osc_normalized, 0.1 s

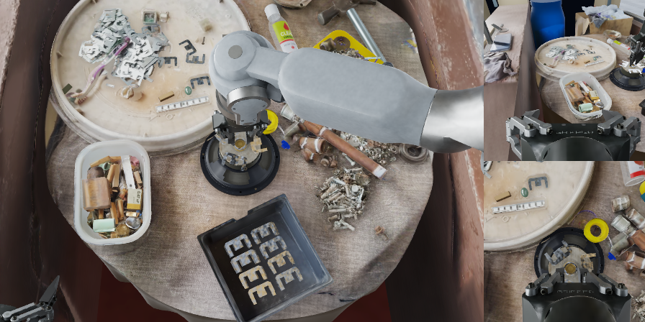R 530 -7 80, 9 0 -100, 0 -100 0, 21. L 304 335 195, 79 -23 -57, -29 -96 -1, 102. Camera 98 35 1024, 38 -4 -92, -10 -99 0

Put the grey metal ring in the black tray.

[0.006, 0.003, 0.007, 0.002, -0.004, 0.000, 0.78, 0.000, 0.000, 0.000, 0.000, 0.000, 0.000, -1.00]
